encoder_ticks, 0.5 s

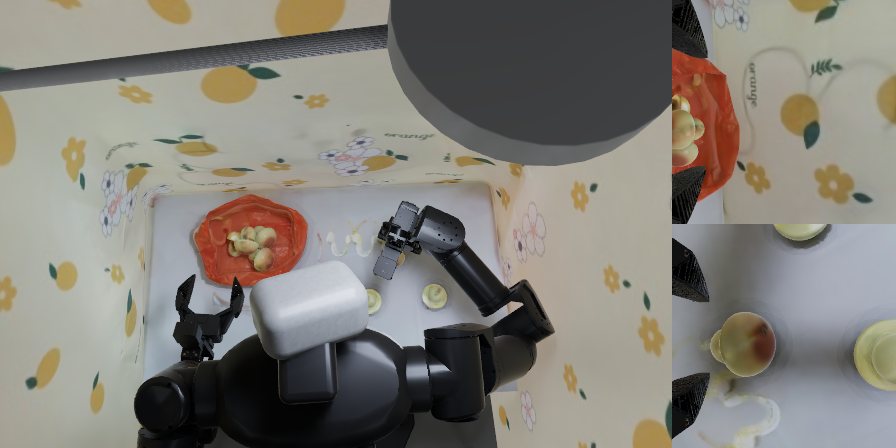R joints -15 -41 29 -112 51 -26 99, 349 -231 73, 6 -9 -99, 48 88 -5, 64. L joints 73 7 8 -148 9 -4 -5, 269 236 232, 96 -12 -26, -13 -99 -1, 92. Camera 6 -47 1377, 30 -1 -95, -7 -100 -1
1882,1579,2378,772,2632,1750,3169,64,2879,2122,2140,362,2146,2006,1993,92

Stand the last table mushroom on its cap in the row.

1788,1546,2447,875,2520,1695,3116,65,2879,2122,2140,362,2146,2006,1993,92
